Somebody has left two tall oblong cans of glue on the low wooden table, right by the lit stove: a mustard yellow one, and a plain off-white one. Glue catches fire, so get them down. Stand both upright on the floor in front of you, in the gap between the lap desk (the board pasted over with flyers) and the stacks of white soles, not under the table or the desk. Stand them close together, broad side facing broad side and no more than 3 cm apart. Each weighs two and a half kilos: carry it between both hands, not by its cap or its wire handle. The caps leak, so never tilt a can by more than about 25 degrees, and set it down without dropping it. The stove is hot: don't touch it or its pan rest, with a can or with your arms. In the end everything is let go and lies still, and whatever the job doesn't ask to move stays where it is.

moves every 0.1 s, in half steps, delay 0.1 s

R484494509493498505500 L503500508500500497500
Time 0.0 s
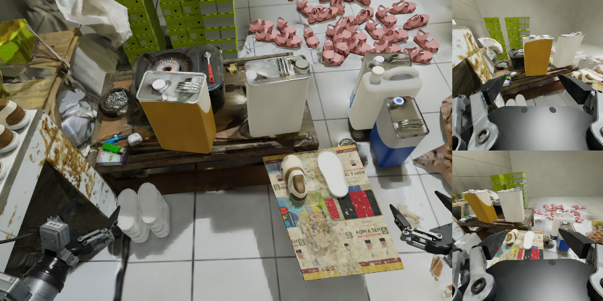C557 R581658319475528593597501525102e591666164 L415653322524523594597502475101e406670168

R468490518490498510500 L504500517503498493500
R441474535486496515500e600458551 L508500531503496488500e480498517
R424472545481494521500e654406567 L511502539504496485500e469496522
R408482546476492517500 L517506544501498484500
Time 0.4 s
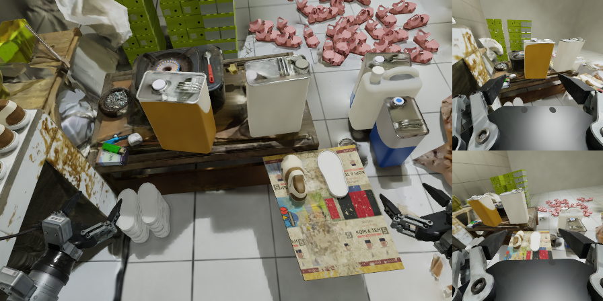C557 R573655324471533590596515525102e602663173 L416652326524519595597496476101e405671171

R406484550475494520500 L516502550502498482500
R399476555478496521500e591438644 L516496553503498480500e481514546
R405478556480498520500e584412649 L513498552504496478500e476506542
R403484554480500520500 L512502551502498479500
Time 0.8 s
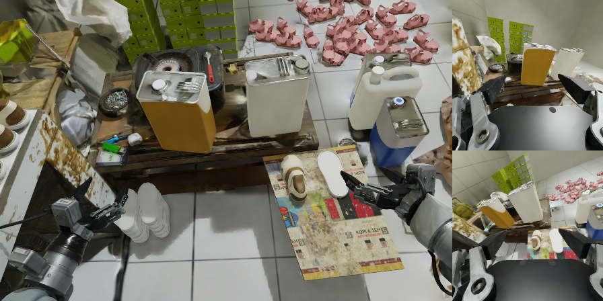C557 R553651334462543582591535524102e624649198 L419652336524514596596483478101e402674180

R407484556481502518500 L512500551502498479500
R402484555484504519500e477528647 L508496553502498479500e489512550
R395480555488504521500e447554643 L513496552502498479500e480504548
R394484551487504519500 L510498552500498480500
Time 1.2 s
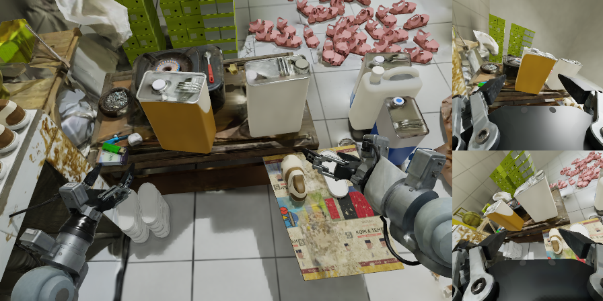C557 R533649345457548576585551515102e626646227 L422651346524508597593469479101e400677189

R395486553487506519500 L512498551499500478500
R394490551488506518500 L507496551501500477500e497510551
R394494548488506518500 L506496553501500477500e493506549
R394496548488508518500 L506498553499500478500
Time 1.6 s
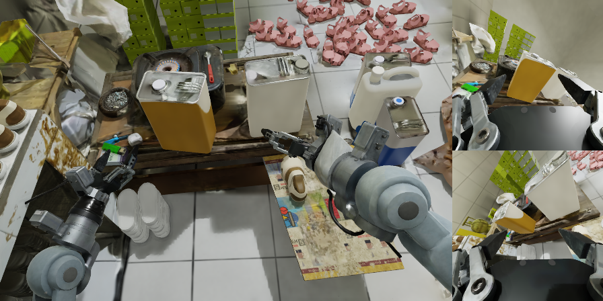C557 R512647355454549574577563506102e608657252 L424650357525504597586454479101e400680199

R397498549489508515500 L506494553499500478500
R395500545490508514500 L506494553499500478500e504508551
R395500545492510516500 L503496552499502478500e500504552
R394504541493510515500 L503496552499502478500
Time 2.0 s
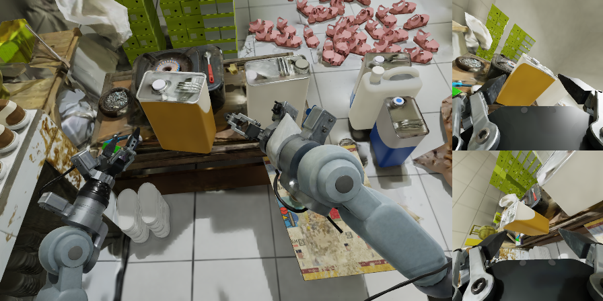C557 R490646364453549573569572497102e588662268 L426649367526500596578441479101e402682210

R395508543492510513500 L503494552500502476500
R405510536494510512500 L504496547499502478500
R416508533497510510500 L501498543497502482500e499496540
R437508522497506507500e465476530 L503498532498502487500e489492530
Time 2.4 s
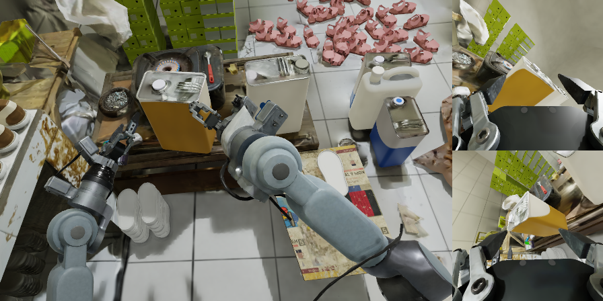C557 R470646372454547575561578489102e570662276 L427647376528496596567429478101e405684219

R453504516496504505500e486470529 L497498524499500491500
R483500514 L499502513
R493500505 L499500506
hold
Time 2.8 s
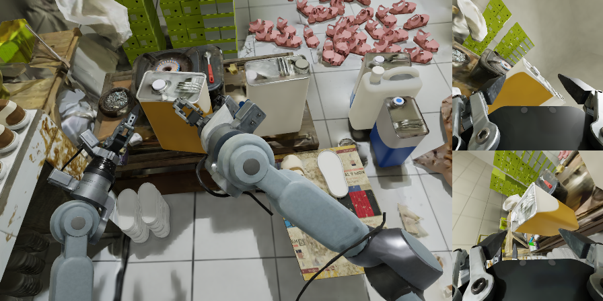C557 R462647375454547576559580486102e565659281 L427647380528495596563426478101e404683223

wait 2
R503504522 L505506521500504500500
R507510541502500499500 L511512539
R514512568 L515514563498510501500
R515512587e509462526 L521512578500516500500e482472579
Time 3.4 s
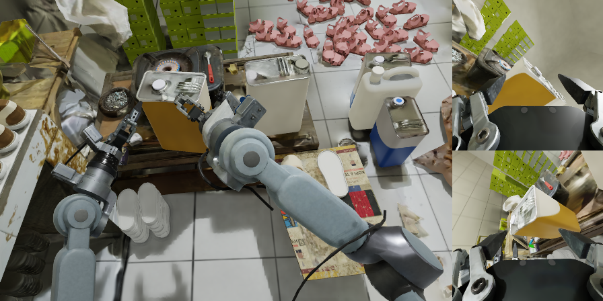C557 R463648380454546576559580487102e565658282 L429648385531495595562426476101e404682228

R511508591e502454530 L518510580501514502500
R510510586 L521514574500510503500
R500510562 L522510555498508501500
R495508545 L519506540
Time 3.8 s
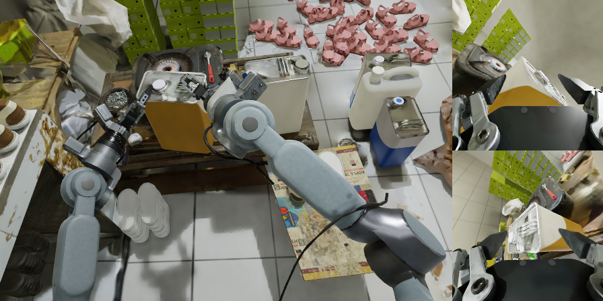C557 R464649396454546576559580487102e564650287 L433649400539495592560426470101e402677242

R490504524e502472516 L516504518e493488517
R489502508e509472513 L515502504e487490502
R491500501502498499500 L512504496500502503500
R490500500 L517498496
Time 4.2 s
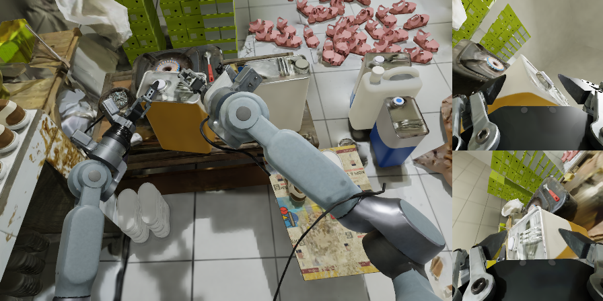C557 R462650401454546576559580487102e563646289 L436650404540495591560426470101e402675246

R487498495500498500500 L529498492500506500500
R476494490501496502500e506480508 L541498488502510499500
R466484487502494503500e507476510 L554492486502512499500
R456476483505490504500 L569486483503514498500
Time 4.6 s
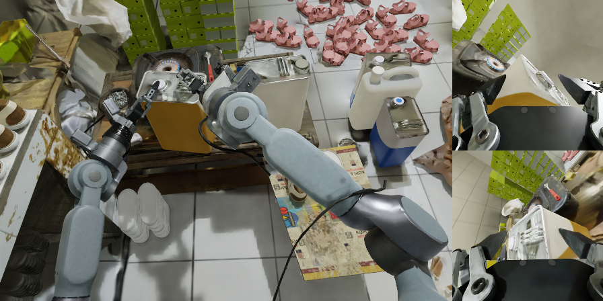C557 R461650401454546576559580487102e564644290 L436650404540495592560426470102e402675246

R445468478505488507500 L580478478505518497500
R435458475507486510500 L590472475507520495500e498496504
R431452473507486510500 L596466473507520495500e496496505
R425448470508486511500e492474513 L600460471508522494500
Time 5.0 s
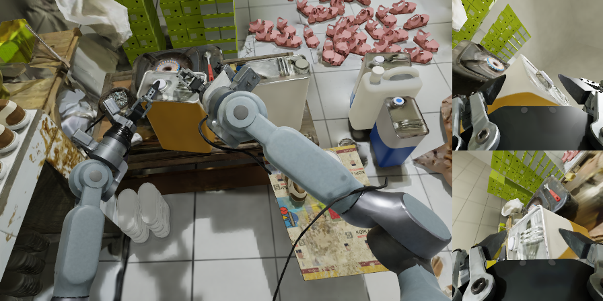C557 R461650401454546576559580487102e564642291 L437650404540496592561426470102e401674246

R424442469508484511500e496468515 L598454469508524494500
R422438467510484510500 L597450470510524493500
R421434465510484510500 L597444470510522493500
R421428465508484511500 L597440470510522493500
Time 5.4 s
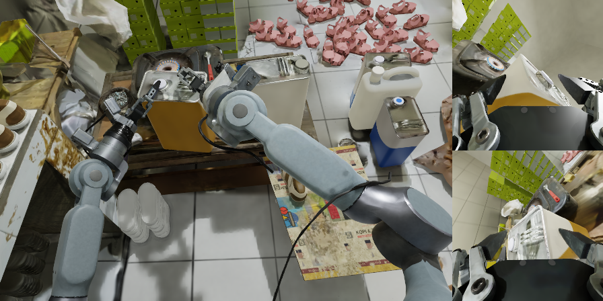C557 R462650402455547576559580486102e566639292 L437650404540496592561426470102e400674246

R421424465508484511500e490470514 L596434469510522493500
R421422465511482512500e490466514 L594430470511522492500e498492511
R421422465513482511500 L591428469513522494500e495490511
R421424465511484512500 L590428471513522494500
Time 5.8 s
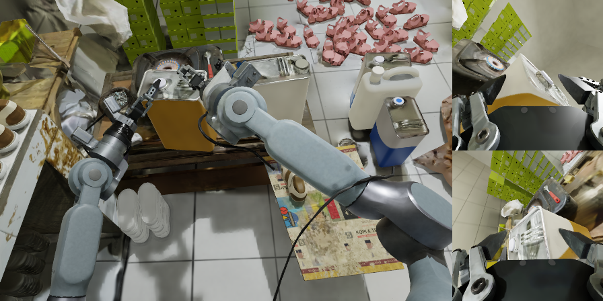C557 R462648402455547576559579486102e567636293 L437649404540497592561426471102e399673247

R426430465508484511500 L582432474513520494500
R431434466508486511500 L575434474511518495500
R435438468507486510500e495474511 L570436474511518495500
R439440470509486509500e498470511 L564438476511516495500
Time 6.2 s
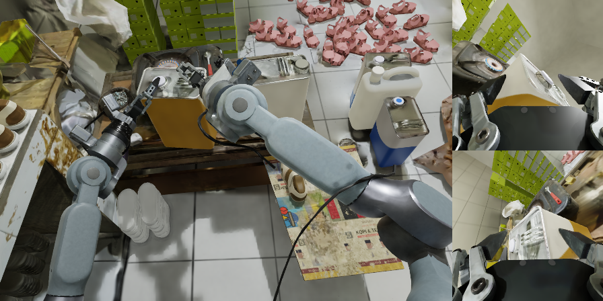C557 R462647402455547576559580486102e567635293 L437648404540497592561426471102e398672247

R500500500500500500500 L500500500500500500500
R500500500500500500500 L500500500
L503498498
R511510502 L503498498
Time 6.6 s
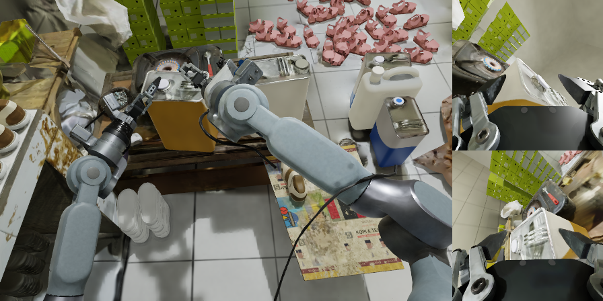C557 R464648403456548576559579484102e568635293 L438647403541497591560426470102e398672247

R503504500
R502504499
hold
hold
hold
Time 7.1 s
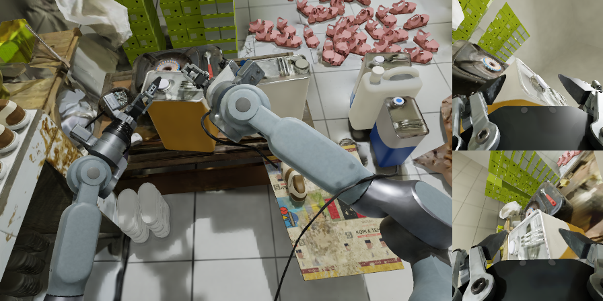C557 R465649403457549576560578484102e568635293 L438647403541497591560426470102e398672247

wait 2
R499502498505496497500 L497504502501500502500
R497502495510492493500 L491508504504498502500
R493508490508492494500 L488516501504496502500
R492514486508494497500 L490524497
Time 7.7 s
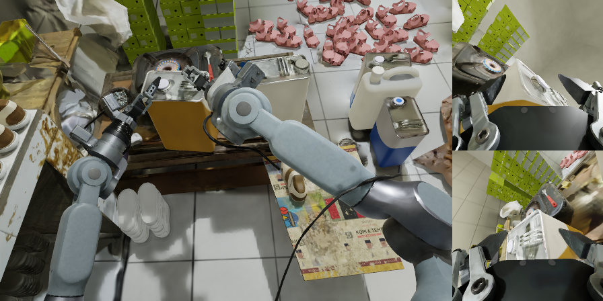C557 R465649402456547577563577488102e570635293 L437647403540495592562427469102e398672247

R489510491505496497500 L502518496
R488506497e498488504 L506508498
R483494500e496484508 L513502498
R484490499501498502500 L516500498
